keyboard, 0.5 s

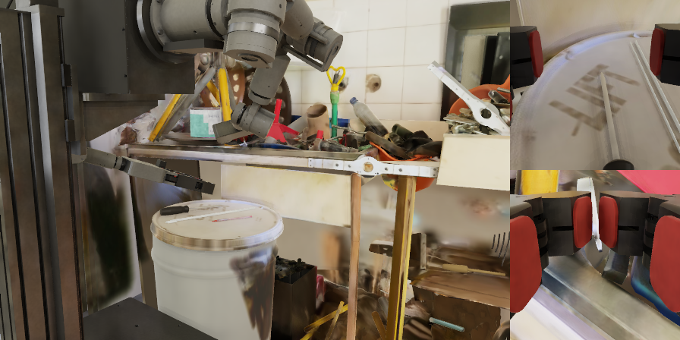R -42 174 1594, 1 26 97, 96 -26 5, 16. L -182 330 1461, 84 33 43, 46 1 -89, 106. Camera 218, 0 18 98, 100 -1 0

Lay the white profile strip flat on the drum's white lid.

R> a1 f1 w9 x16 L> x1
